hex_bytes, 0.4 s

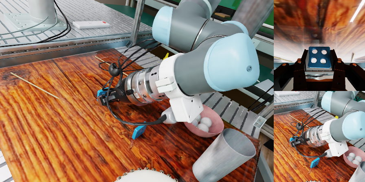R -30 332 376, -51 71 49, -69 0 -72, 45. Camera 364, 13 60 79, 98 -21 0

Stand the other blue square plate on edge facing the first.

82880281F8077FF7F99EE
